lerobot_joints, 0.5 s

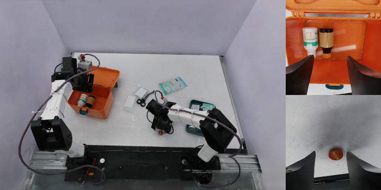R joints 49 94 55 -45 9 64, 176 -98 22, 17 -4 -98, -27 -96 -1, 50. L joints 5 86 78 -51 9 14, 347 318 178, 52 -10 -85, -19 -98 0, 56. Camera -165 0 978, 51 1 -86, 2 -100 0
{"right_j1.pos": 49.1, "right_j2.pos": 93.9, "right_j3.pos": 54.5, "right_j4.pos": -45.5, "right_j5.pos": 8.6, "right_j6.pos": 63.9, "right_grip.pos": 58, "left_j1.pos": 5.3, "left_j2.pos": 86.2, "left_j3.pos": 77.8, "left_j4.pos": -51.1, "left_j5.pos": 9.0, "left_j6.pos": 13.8, "left_grip.pos": 65}

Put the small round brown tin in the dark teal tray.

{"right_j1.pos": 49.1, "right_j2.pos": 93.9, "right_j3.pos": 52.9, "right_j4.pos": -45.0, "right_j5.pos": 8.6, "right_j6.pos": 63.9, "right_grip.pos": 58, "left_j1.pos": 5.3, "left_j2.pos": 86.2, "left_j3.pos": 77.8, "left_j4.pos": -51.1, "left_j5.pos": 9.0, "left_j6.pos": 13.8, "left_grip.pos": 65}
